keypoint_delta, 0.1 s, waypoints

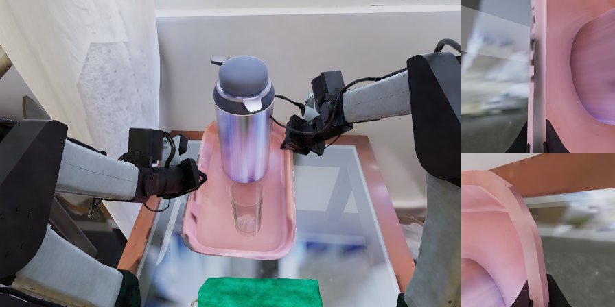R 116 501 525, -48 77 42, 83 55 -7, 8. L -101 510 434, 50 65 57, 84 -54 -11, 8. Camera 558, -4 70 71, 100 6 0

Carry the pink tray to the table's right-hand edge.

R515499494507505498493497498 L513494496496498504510490503
